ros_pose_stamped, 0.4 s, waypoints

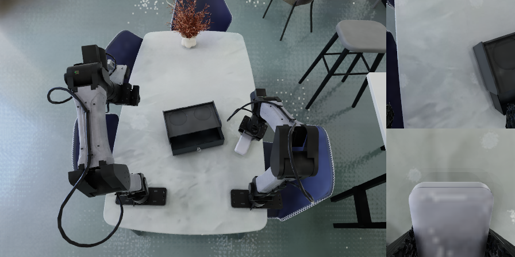R 262 -212 52, 5 6 -100, -45 -89 -8, 50. L 272 263 289, 45 -8 -89, -7 -100 5, 90. Camera -180 6 871, 50 3 -87, 3 -100 -1
right_pose: {position: {x: 0.2620, y: -0.2122, z: 0.0523}, orientation: {x: -0.972, y: 0.232, z: -0.019, w: 0.037}}
right_gripper: {position: 0.0498}
left_pose: {position: {x: 0.2718, y: 0.2627, z: 0.2889}, orientation: {x: 0.972, y: -0.027, z: 0.231, w: 0.033}}
left_gripper: {position: 0.0897}

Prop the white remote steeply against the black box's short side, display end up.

right_pose: {position: {x: 0.2698, y: -0.1410, z: 0.1509}, orientation: {x: -0.943, y: 0.156, z: -0.151, w: 0.253}}
right_gripper: {position: 0.0391}
left_pose: {position: {x: 0.2821, y: 0.1949, z: 0.2416}, orientation: {x: 0.922, y: -0.152, z: 0.229, w: 0.272}}
left_gripper: {position: 0.0819}
